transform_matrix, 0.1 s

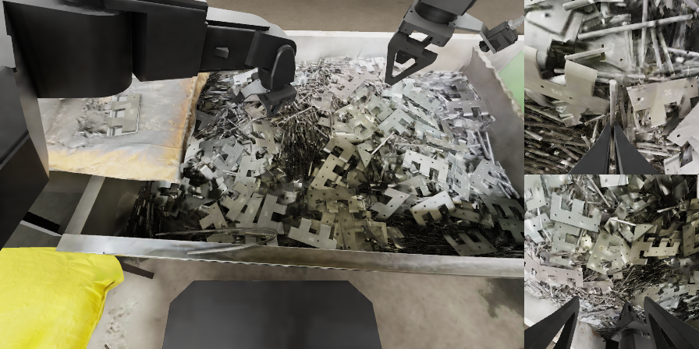R 588 -214 245, 5 7 -100, -85 52 -1, 66. L 656 0 71, 0 2 -100, 89 46 1, 3. Base. Camera 219 23 503, 51 0 -86, 0 -100 0
right matrix: -0.520 -0.852 0.054 0.588 -0.849 0.523 0.074 -0.214 -0.092 -0.007 -0.996 0.245; gripper: 0.066
left matrix: -0.464 0.886 -0.003 0.656 0.885 0.464 0.018 0.000 0.017 0.005 -1.000 0.071; gripper: 0.003
base: 0.000 0.000 0.000

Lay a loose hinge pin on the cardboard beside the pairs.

right matrix: -0.520 -0.853 0.054 0.588 -0.850 0.522 0.074 -0.214 -0.091 -0.007 -0.996 0.245
left matrix: -0.460 0.888 -0.001 0.656 0.888 0.460 0.014 0.000 0.013 0.005 -1.000 0.104; gripper: 0.000
